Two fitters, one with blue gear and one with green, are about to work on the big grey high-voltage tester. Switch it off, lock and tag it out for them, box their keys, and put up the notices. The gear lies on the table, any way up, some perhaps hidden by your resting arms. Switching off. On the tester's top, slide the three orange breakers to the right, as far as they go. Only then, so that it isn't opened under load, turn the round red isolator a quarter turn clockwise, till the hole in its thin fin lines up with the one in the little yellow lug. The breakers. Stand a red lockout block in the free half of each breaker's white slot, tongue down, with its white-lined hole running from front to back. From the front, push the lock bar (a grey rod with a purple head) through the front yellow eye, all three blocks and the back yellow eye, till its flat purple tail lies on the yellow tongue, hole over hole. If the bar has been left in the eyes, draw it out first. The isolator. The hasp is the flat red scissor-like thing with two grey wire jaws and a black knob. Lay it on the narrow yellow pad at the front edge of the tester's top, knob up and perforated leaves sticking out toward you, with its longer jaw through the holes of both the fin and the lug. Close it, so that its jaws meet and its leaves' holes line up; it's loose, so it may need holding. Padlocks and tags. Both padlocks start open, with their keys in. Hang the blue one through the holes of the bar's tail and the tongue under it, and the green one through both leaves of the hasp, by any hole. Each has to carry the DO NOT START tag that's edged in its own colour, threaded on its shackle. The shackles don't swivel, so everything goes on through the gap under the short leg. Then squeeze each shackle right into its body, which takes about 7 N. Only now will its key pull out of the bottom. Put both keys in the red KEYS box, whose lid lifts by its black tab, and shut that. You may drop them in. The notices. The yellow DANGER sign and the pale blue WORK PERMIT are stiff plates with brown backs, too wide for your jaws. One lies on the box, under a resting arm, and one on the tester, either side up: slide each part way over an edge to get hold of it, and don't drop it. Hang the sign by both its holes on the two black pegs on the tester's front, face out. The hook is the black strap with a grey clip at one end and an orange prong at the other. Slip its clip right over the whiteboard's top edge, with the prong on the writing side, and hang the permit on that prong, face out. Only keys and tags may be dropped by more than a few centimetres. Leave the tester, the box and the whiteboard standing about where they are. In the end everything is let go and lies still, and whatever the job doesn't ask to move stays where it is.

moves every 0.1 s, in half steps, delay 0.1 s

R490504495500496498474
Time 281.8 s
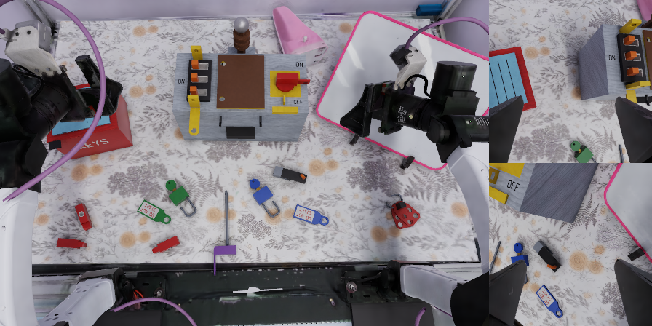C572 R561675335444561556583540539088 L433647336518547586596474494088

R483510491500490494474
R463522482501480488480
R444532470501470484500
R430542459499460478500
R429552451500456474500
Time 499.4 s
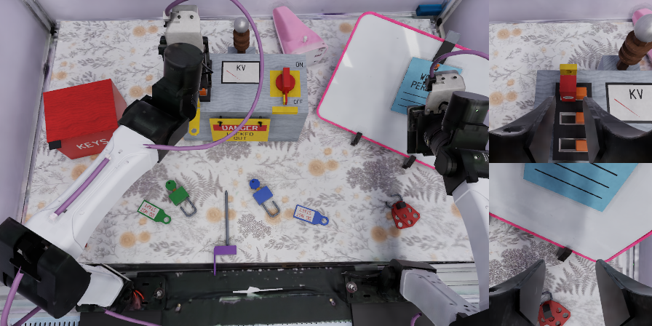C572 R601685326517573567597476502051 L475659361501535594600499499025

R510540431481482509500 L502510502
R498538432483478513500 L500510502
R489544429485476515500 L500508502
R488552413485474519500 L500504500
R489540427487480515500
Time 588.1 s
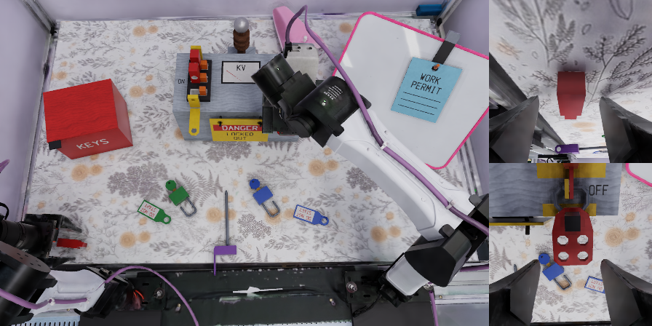C572 R524672330501584554600500499061 L399724270519598499507499600057

hold
hold
hold
hold
hold
L500500500500502498460
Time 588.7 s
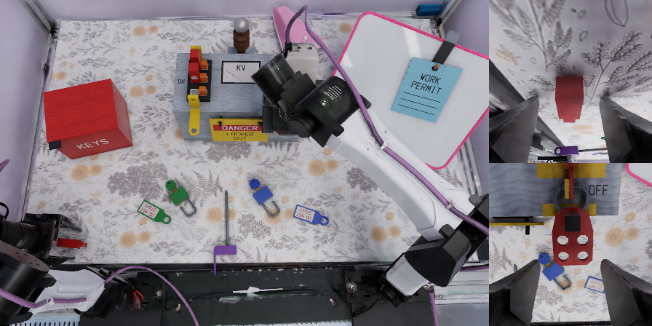C572 R524672330501584554600500499061 L398724271518598500507499600057

L500500500500502498460
L500500500500502500463
L500498500500502500490
L498498500500500500490
L500498500500500500490
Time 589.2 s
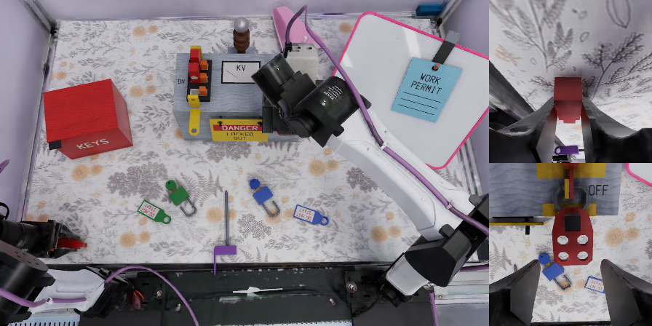C572 R524672330501584554600500499061 L398724270519598499507499600020

L500480500
L500464500
L500438500
L494418504
L492424503495506512490
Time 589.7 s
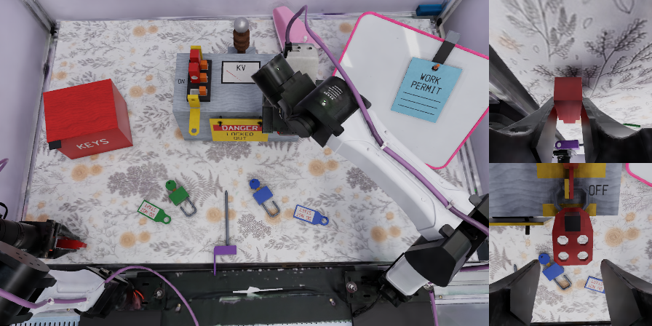C572 R524672330501584554600500499061 L398719271520598499507500600020

L496442498489510517490
L500466496480516527490
L492480497476518535490
L476486506477518545490
L467492510479516551490
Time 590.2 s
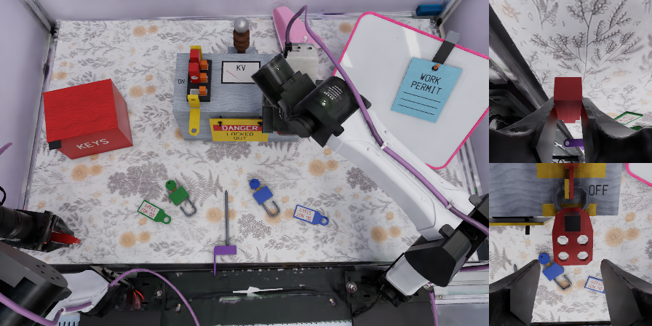C572 R524672330501584554600500499061 L399713273507599491519508598020

L459496519484516557490
L454496525488514561490
L454494531494514562490
L454492535496512564490
L455488541502510564490
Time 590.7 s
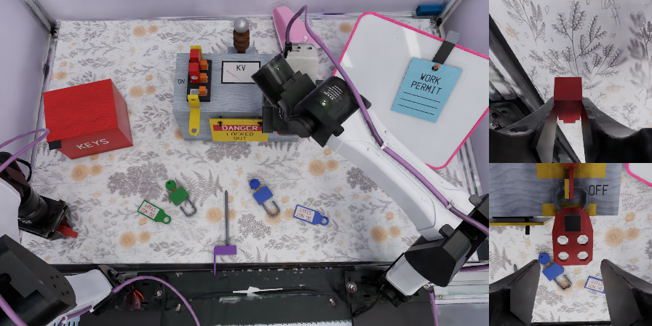C572 R524672330501584554600500499061 L396713278479597485529521593020

L457484545504510566490
L463482550510508565490
L467478552512508565490
L472476556518508565490
L478474561520508565490
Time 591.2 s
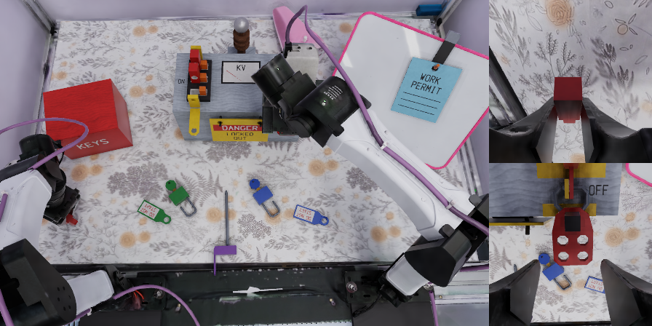C572 R524672330501584554600500499061 L395713287450586491534529589020

L484472563526508564490
L490470567530508564490
L496470568534508562490
L504468570536508560490
L511466571542506557490
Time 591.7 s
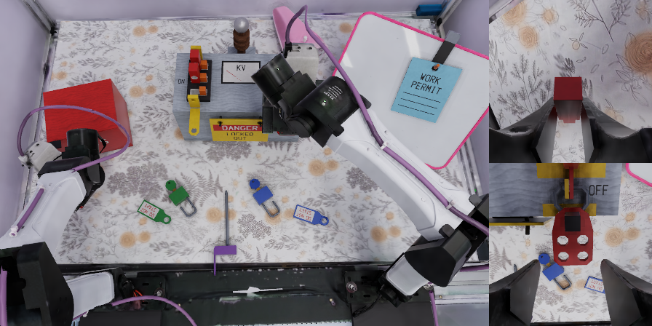C572 R524672330501584554600500499061 L398712299428569509539529588020

L520466569545506555490
L528464564549508551490
L534462562551508549490
L540460557555506544490
L539462551556504540490
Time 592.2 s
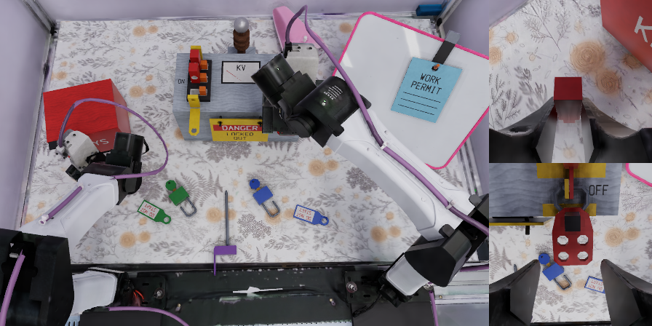C572 R524672330501584554600500499061 L408710310418547532545520587020

L526464538550500531490
L518470527546498527490
L515472523545496525490
L517478519541498523490
L513480515537496520490
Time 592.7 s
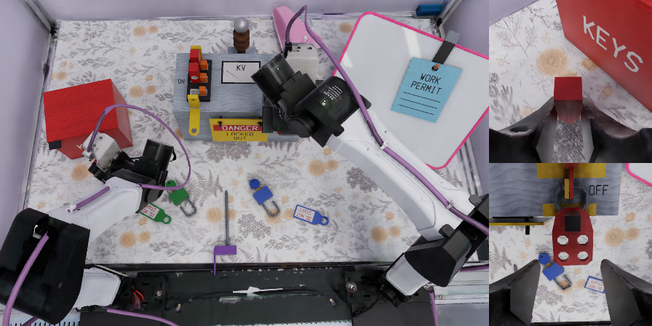C572 R524672330501584554600500499061 L415710315416532544549510587020

L501482508529494516490
L494484506525492514490
L490490501519492511490
L490496499517494511490
L492498499515494511490
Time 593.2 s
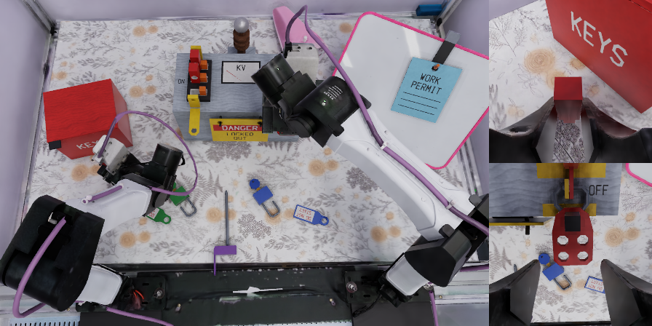C572 R524672330501584554600500499061 L417712317415526547549504587020

L492492499513494511490
L492484499513494511490
L492478499513494511490
L492478499513494511490
L492478499511494511490
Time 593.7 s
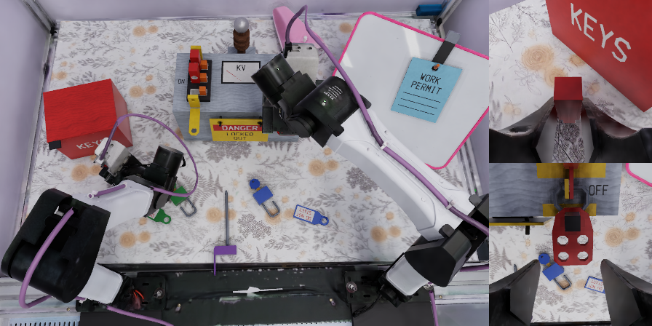C572 R524672330501584554600500499061 L417713317415526547549503587020

L492478497511494511490
L492480497511494509490
L494484498510496507490
L494490498506498504490
L496494498
